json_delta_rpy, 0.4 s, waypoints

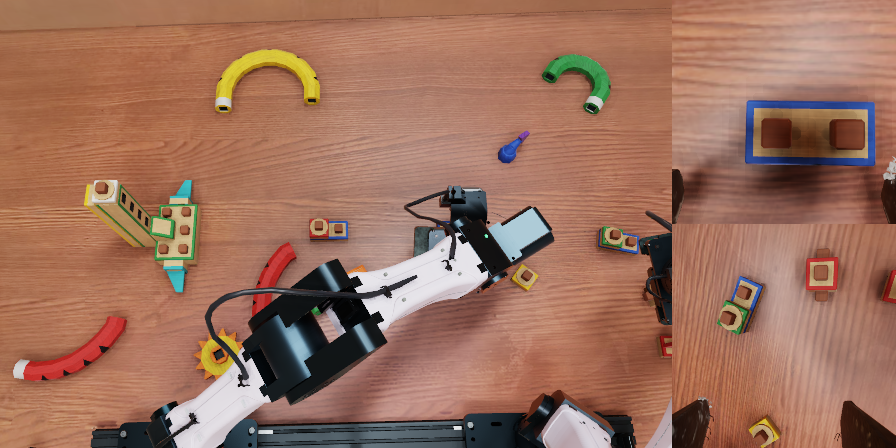R 201 -401 174, 27 -22 -94, -96 -17 -24, 61. L 298 -157 32, 47 -1 -88, -4 -100 -1, 91. Camera 19 24 908, 34 1 -94, -2 -100 -1

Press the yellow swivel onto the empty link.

{"right": {"position": {"x": 26.5, "y": 79.7, "z": -39.2}, "rotation": {"roll": 6.8, "pitch": 11.8, "yaw": 27.7}}, "left": {"position": {"x": -25.0, "y": 132.9, "z": 45.4}, "rotation": {"roll": -1.1, "pitch": -1.1, "yaw": 0.2}, "grip": 1.00}}
